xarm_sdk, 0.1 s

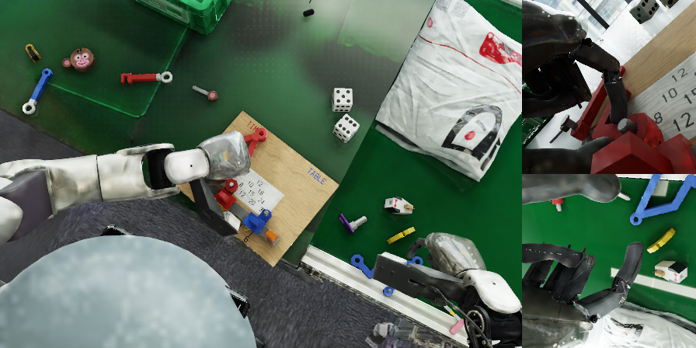R 365 -287 142, -26 17 -95, 90 40 -18, 37, tips 93 96 104, 39 148 135, 15 103 70, -4 109 76, -20 104 68. L 384 113 35, 15 17 -97, -75 67 0, 11, tips 91 -112 95, 40 -131 129, 15 -102 70, -3 -112 70, -17 -107 70. Camera 141 -94 1157, 24 13 -96, 47 -88 0
right.set_servo_cartesian([365.3, -286.5, 142.4, -169.6, -14.9, 111.0])
right.set_gripper_position(347)
right.move_thumb(93.4, 96.1, 104.2)
right.move_index(39.4, 147.7, 135.4)
right.move_middle(14.8, 103.2, 69.6)
right.move_ring(-3.6, 108.7, 76.2)
right.move_little(-19.6, 104.4, 68.1)
left.set_servo_cartesian([384.3, 112.7, 35.1, 179.9, 13.4, -131.8])
left.set_gripper_position(108)
left.move_thumb(91.0, -111.9, 94.7)
left.move_index(39.8, -130.9, 128.7)
left.move_middle(15.2, -101.6, 70.0)
left.move_ring(-2.6, -112.0, 70.2)
left.move_little(-17.0, -107.0, 70.0)

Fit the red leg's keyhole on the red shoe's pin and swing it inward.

right.set_servo_cartesian([365.4, -286.5, 142.4, -169.6, -14.9, 111.0])
right.set_gripper_position(386)
right.move_thumb(93.1, 96.8, 104.1)
right.move_index(39.4, 147.4, 135.4)
right.move_middle(14.8, 103.2, 69.7)
left.set_servo_cartesian([384.1, 111.3, 35.1, 180.0, 13.4, -135.0])
left.set_gripper_position(0)
left.move_index(39.8, -130.7, 128.6)
left.move_middle(15.2, -101.6, 70.1)
